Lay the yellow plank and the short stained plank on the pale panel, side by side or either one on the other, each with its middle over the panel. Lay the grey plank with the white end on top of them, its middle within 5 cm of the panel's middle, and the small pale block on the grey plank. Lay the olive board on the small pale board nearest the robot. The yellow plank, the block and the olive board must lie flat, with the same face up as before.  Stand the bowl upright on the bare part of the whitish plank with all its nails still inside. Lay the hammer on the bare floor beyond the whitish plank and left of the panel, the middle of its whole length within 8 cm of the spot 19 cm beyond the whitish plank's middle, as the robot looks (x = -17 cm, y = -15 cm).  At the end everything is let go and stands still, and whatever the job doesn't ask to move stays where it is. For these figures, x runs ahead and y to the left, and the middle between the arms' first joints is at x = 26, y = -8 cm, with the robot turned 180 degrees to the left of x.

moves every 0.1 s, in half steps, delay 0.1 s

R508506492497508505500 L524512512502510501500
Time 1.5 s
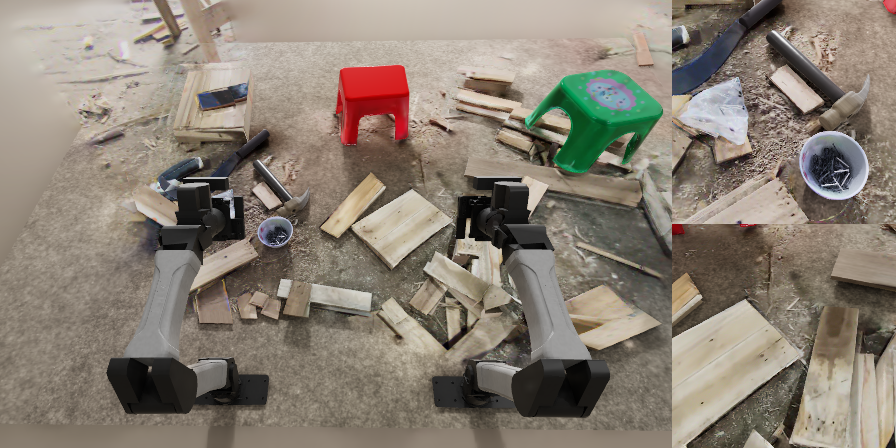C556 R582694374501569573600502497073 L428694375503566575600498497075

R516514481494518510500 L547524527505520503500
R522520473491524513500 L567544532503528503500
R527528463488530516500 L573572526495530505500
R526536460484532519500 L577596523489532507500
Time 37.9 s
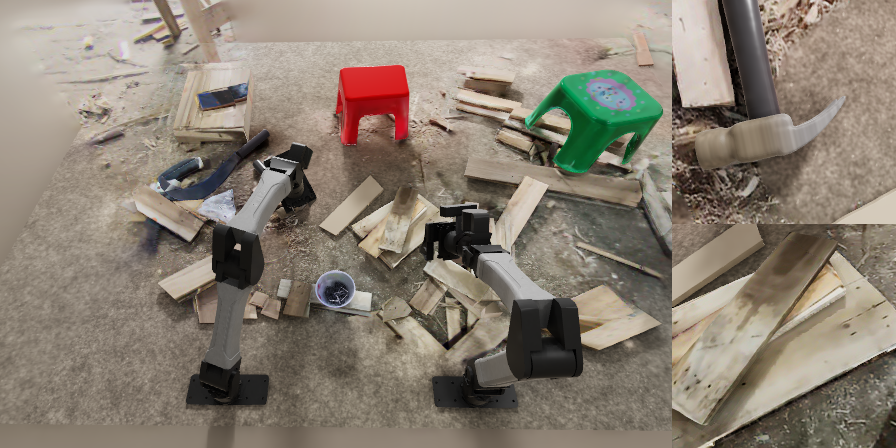C556 R565730379468569565595522524075 L470729414493590542590487542047

R550478455524450510500 L477494558511488501500
R541480453525448510500 L478492535508490500500
R520476466524454506500 L480484518506494500500
R513476472524458506500 L484478517506494498500
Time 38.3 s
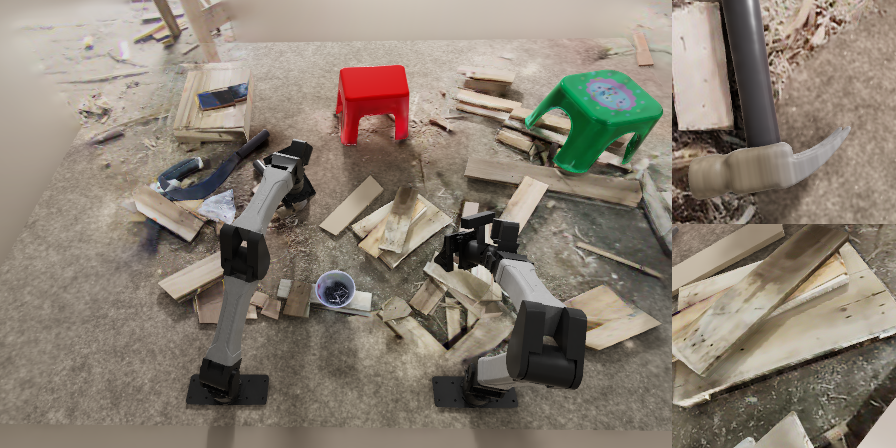C556 R574731372453563562588526540075 L468731419490590543588488546047

R515476477524462504500 L485480514506496498500
R522478482523468502500 L485482514506496498500
R521478492523472502500 L486488510
R519474501523478500500 L490488509
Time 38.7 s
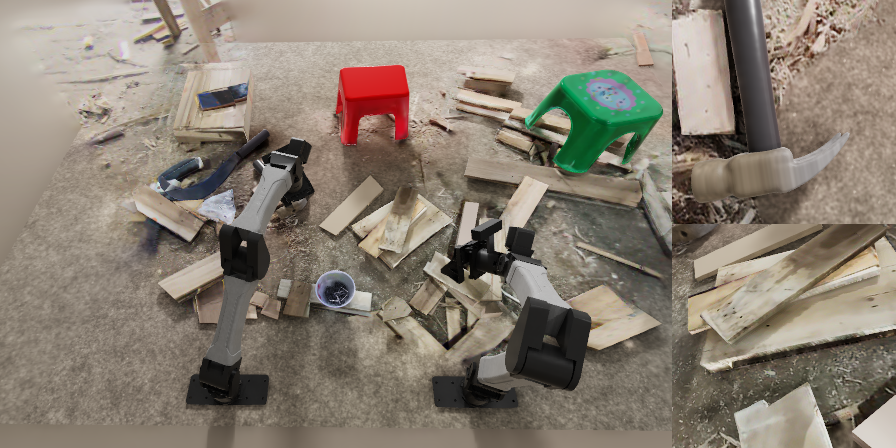C556 R576732365439558555578530555075 L467730421489589544587487547047

R521472509524482498500 L495492505
R522468511524484496500 L501496502
R525472510520484497500
R525474510520486497500
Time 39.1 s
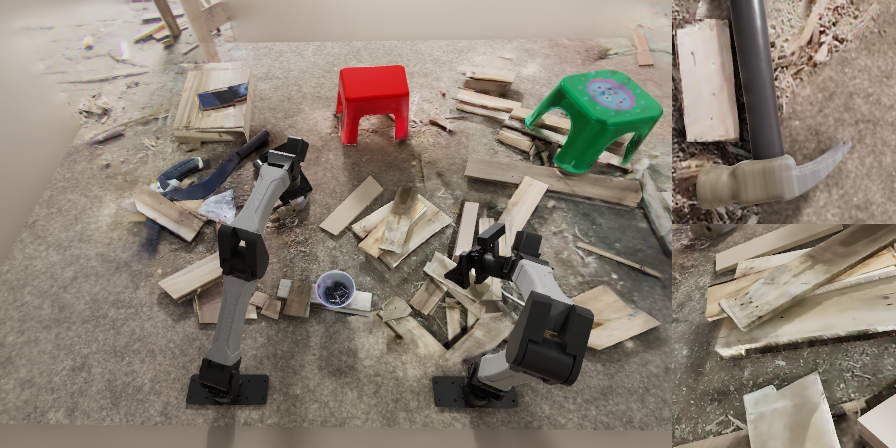C556 R577732363435555552573530561075 L466729421489589545587487547047

R525474514522488496500
R519472516519492495500
R515472519517494495500
R515472519515496496500
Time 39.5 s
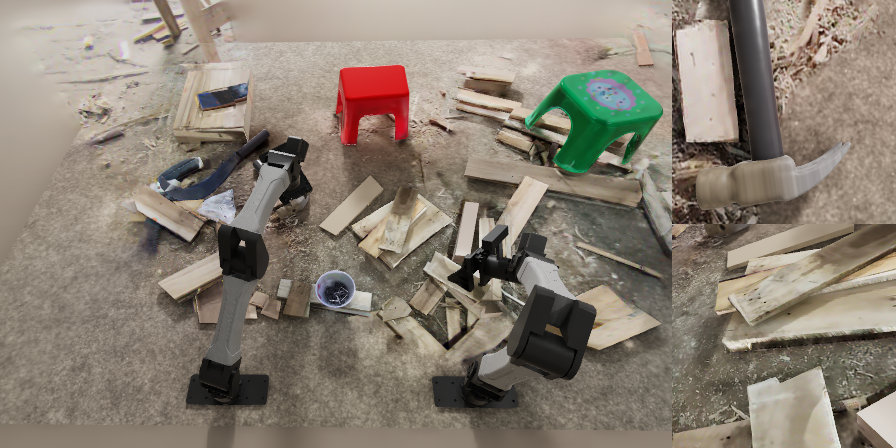C556 R579732362431552551570528566075 L466729421489589545587486547047

R515474517513498494500
R515476517511500495500
R512480513509500495500
R508486508506500498500
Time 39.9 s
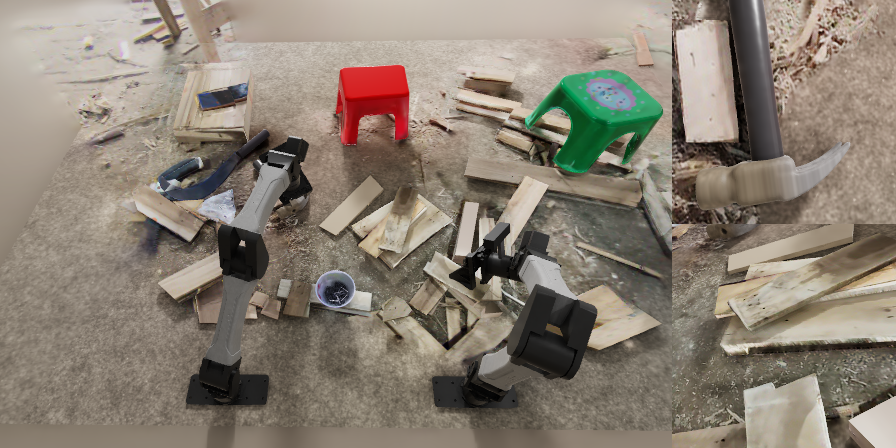C556 R580730364432551552570525567075 L466729421489589545587486547047

R503490503
R501494502
R500496500
hold
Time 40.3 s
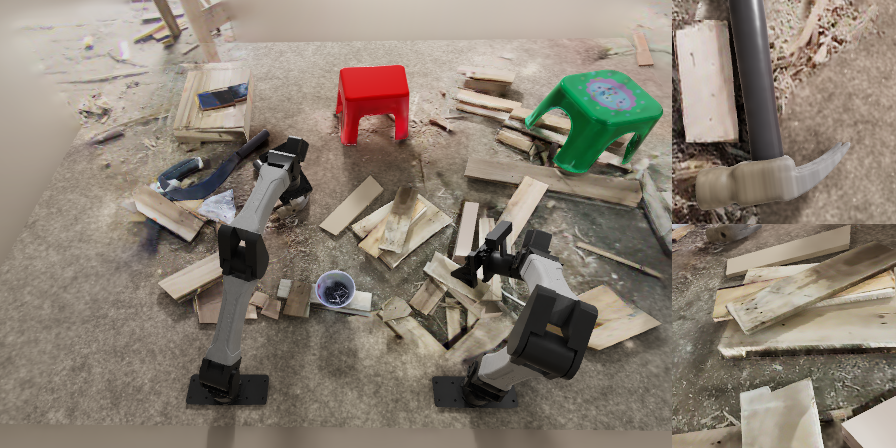C556 R581729365432551553570524568075 L466729421489589545587486547047

hold
hold
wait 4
R510510497492508494500 L491504511504496505500
R521520494485514490500 L484510523509492510500
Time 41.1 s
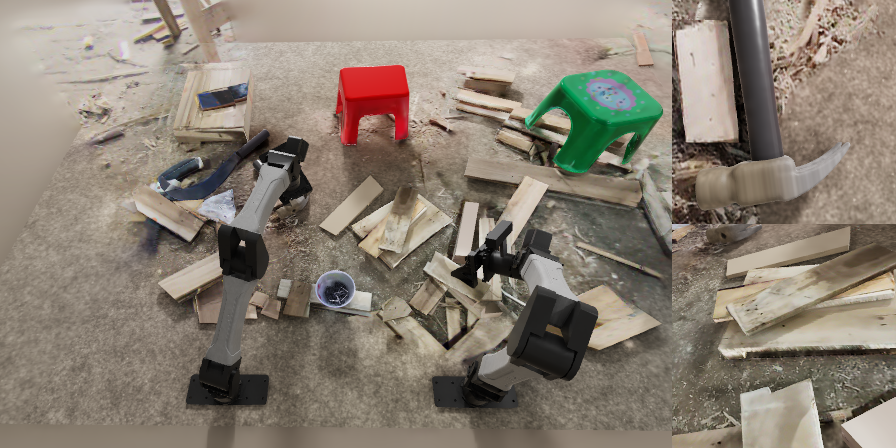C556 R581729365432551553570523568075 L466729422489588545587486547047

R530530490477518484500 L470522541515486519500
R537540484471520479500 L458536551516482527500
R540542479471520477500 L453552542510482530500
R541542476472518474500 L457564539508484529500
